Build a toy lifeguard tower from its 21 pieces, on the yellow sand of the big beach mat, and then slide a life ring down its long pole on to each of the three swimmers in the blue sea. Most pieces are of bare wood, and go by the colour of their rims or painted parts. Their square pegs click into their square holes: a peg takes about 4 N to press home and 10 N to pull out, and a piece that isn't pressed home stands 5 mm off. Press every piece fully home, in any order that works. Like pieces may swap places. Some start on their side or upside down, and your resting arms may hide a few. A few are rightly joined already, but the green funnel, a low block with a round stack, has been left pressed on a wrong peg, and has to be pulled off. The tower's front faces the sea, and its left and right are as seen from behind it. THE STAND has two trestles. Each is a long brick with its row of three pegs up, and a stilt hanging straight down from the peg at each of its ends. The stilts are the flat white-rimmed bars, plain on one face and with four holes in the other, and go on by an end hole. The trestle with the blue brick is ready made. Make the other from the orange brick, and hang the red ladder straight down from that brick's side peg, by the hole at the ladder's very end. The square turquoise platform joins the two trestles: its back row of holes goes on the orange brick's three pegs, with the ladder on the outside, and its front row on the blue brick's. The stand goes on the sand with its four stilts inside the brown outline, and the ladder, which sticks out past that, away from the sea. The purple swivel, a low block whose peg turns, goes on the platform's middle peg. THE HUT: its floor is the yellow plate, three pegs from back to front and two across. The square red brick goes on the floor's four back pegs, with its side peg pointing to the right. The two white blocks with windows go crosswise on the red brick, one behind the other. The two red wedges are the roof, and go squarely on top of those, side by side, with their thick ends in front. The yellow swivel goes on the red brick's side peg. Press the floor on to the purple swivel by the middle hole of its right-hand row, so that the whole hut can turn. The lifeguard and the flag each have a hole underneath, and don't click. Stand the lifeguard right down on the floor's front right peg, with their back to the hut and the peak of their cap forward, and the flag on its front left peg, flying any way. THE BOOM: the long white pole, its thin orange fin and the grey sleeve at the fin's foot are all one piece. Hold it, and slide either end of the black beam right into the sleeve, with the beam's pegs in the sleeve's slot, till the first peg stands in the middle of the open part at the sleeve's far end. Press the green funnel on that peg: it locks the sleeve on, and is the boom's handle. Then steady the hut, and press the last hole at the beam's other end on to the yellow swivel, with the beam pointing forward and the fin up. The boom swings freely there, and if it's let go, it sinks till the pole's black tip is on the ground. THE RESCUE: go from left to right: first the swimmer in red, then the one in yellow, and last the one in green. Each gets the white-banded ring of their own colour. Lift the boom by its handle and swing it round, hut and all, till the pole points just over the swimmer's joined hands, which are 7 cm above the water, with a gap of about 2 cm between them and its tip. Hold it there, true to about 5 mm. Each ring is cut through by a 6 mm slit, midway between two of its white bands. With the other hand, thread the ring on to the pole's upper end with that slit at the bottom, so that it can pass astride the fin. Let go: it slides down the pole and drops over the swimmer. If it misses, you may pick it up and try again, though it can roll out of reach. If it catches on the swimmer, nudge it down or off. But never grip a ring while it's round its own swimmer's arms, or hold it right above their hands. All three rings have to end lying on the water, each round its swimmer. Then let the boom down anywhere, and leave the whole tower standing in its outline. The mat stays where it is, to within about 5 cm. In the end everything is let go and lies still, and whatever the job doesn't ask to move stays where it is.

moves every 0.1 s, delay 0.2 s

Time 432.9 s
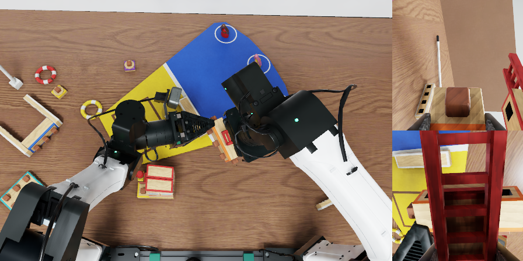C569 R521665312484595528539532414031 L513676322596513523517403484031

R501499497500497499490 L501489497505502499490
R501499497500497499490 L501489497505502499490
R500499497500497499490 L501489497505502499490
R501499497500497499490 L501489497505502499490
R500498497 L502489497505502499490
R500498497 L501490497505502499490
R500498498 L501491498505502500490
R500498498 L501492498504501500490
R500498498 L501491499504501499490
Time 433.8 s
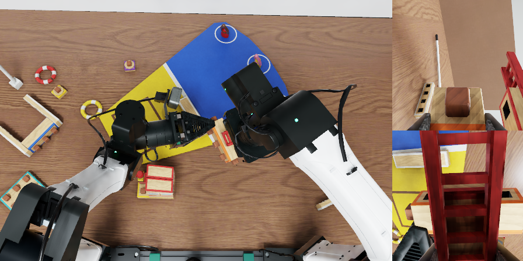C569 R521665312484595527540532414031 L514675322597513522517403483031

R500498498 L501492499503501499490
R500498498 L501493499
R500498498 L501493499
R499498498 L501493499
R499498499 L501493499
